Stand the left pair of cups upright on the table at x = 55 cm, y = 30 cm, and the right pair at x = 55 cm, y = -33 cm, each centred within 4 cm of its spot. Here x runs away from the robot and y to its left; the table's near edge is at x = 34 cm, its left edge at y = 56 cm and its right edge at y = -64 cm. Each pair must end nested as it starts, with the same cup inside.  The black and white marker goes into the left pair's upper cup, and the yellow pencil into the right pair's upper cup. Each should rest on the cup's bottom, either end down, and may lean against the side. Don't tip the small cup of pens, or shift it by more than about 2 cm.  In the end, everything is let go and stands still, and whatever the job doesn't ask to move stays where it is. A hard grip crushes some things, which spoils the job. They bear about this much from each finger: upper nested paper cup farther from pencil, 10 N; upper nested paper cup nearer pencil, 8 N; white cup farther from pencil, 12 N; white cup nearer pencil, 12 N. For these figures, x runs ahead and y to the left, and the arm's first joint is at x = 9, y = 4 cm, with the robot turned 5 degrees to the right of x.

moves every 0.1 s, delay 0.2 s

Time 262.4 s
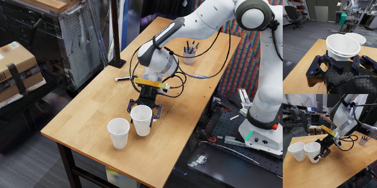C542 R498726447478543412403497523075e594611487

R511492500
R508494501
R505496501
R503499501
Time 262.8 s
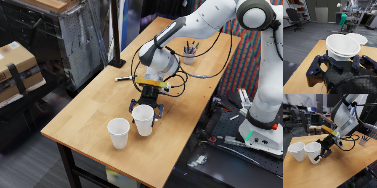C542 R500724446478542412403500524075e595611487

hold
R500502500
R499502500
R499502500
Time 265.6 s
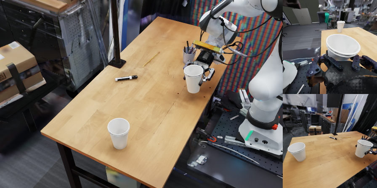C542 R556720510449543426419504558075e626602488

R547488561501502503500
R545491564501501503500
R544493567500501503500
R540496571500501503500
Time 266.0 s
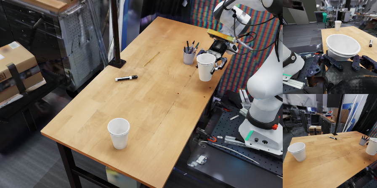C542 R574715529444544430423502563075e629603493

R537498574500501503500
R531501578501502503500
R527503581501502503500
R517506584501503503500
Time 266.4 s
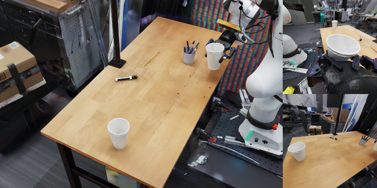C542 R585712546441544432425502567075e628605502

R507508586501505504500
R493512588500507504500
R483516587500508504500
R471519584500509503500
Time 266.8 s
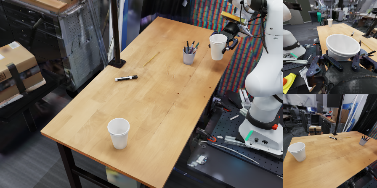C542 R593713571437544436430502571075e626615519

R462520581500510503500
R456520573500510503500
R454520567500510503500
R457520558501509502500
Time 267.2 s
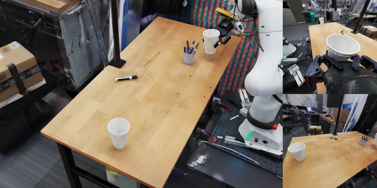C542 R586718592430543443437501578075e624626532

R460519552501509501500
R466521541502508501500
R470523533502507502500
R479525524502505502500
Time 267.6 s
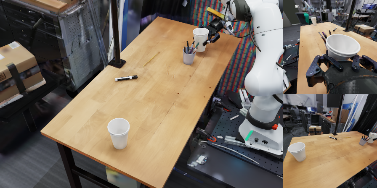C542 R575724605426542448443502582075e621635539

R485526517502504502500
R492525512502503501500
R497523509502503502500
R500518508503502502508
